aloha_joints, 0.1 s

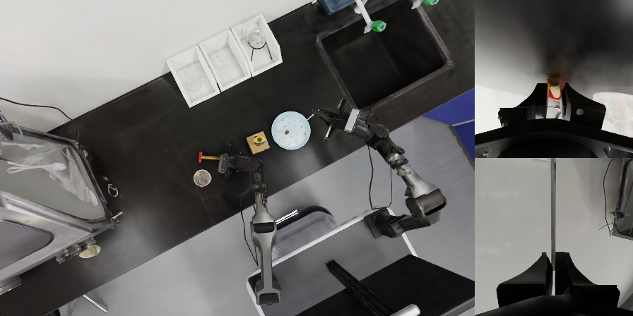R joints 0 112 -87 -69 -42 63, 558 -157 338, 78 63 1, -63 78 1, 2. L joints -22 159 -135 55 63 -105, 598 240 18, 53 58 -62, -81 57 -16, 14. Camera 461 208 1237, 8 -4 -100, -45 -89 0
[-0.391, 2.766, -2.352, 0.958, 1.098, -1.825, 0.16, 0.006, 1.950, -1.523, -1.200, -0.737, 1.099, 0.02]

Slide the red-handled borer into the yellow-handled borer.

[-0.464, 2.644, -2.092, 0.994, 1.072, -1.911, 0.12, 0.006, 1.950, -1.523, -1.200, -0.737, 1.099, 0.00]
